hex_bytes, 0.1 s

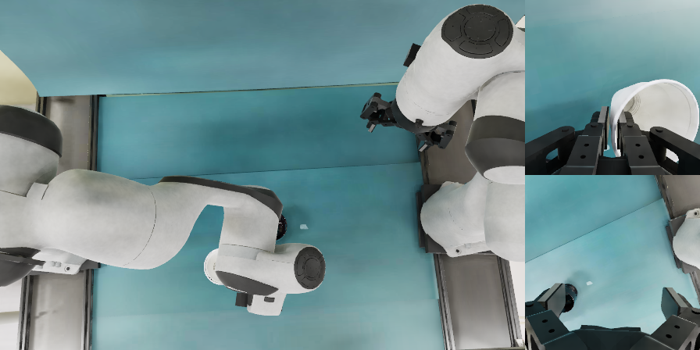R 238 780 268, 1 100 -2, 92 -2 -39, 85. L -56 1079 52, -42 91 4, -90 -42 12, 8. Camera 1180, 0 97 24, 100 0 0

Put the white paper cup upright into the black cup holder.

80080080080080080000376C7D273F81E7DF816E80
